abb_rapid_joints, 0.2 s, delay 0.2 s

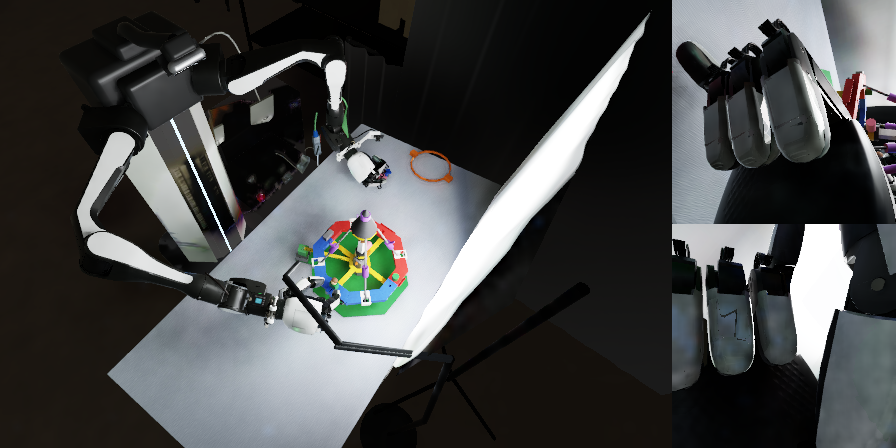R joints -34 -71 82 16 28 -11, 532 -31 140, -6 100 2, -100 -6 3, 32, tips 39 97 68, 40 40 73, 23 74 8, 39 72 -5, 53 72 -17. L joints 96 -57 60 -28 -75 122, 342 456 21, 22 37 -90, 85 -52 -1, 38, tips 30 -104 72, 31 -40 76, 20 -74 9, 32 -73 -5, 47 -73 -20. Camera 792 -290 1024, -36 40 -84, 74 67 0
T_ROB_R: MoveAbsJ [-34.4,-70.7,82.2,16.5,28.4,-11.0], vmax, fine, tool0;
T_ROB_R: g_MoveTo 32.5;
T_ROB_R: Set_thumb [39.0,96.8,67.9];
T_ROB_R: Set_index [40.0,39.8,73.3];
T_ROB_R: Set_middle [23.3,73.7,8.2];
T_ROB_R: Set_ring [38.7,71.9,-4.9];
T_ROB_R: Set_little [52.6,72.3,-16.8];
T_ROB_L: MoveAbsJ [95.6,-56.7,60.0,-28.1,-74.7,122.5], vmax, fine, tool0;
T_ROB_L: g_MoveTo 37.9;
T_ROB_L: Set_thumb [29.7,-103.7,72.4];
T_ROB_L: Set_index [30.6,-40.0,75.6];
T_ROB_L: Set_middle [19.5,-73.8,8.9];
T_ROB_L: Set_ring [32.2,-72.9,-4.6];
T_ROB_L: Set_little [47.3,-72.7,-19.9];

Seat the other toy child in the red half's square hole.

T_ROB_R: g_MoveTo 38.4;
T_ROB_R: Set_thumb [39.0,96.1,67.7];
T_ROB_R: Set_index [40.0,40.5,73.1];
T_ROB_L: MoveAbsJ [95.2,-59.0,61.7,-28.3,-74.8,123.1], vmax, fine, tool0;
T_ROB_L: g_MoveTo 35.0;
T_ROB_L: Set_thumb [29.6,-104.4,72.5];
T_ROB_L: Set_index [30.6,-39.9,75.6];
T_ROB_L: Set_ring [32.1,-72.9,-4.7];
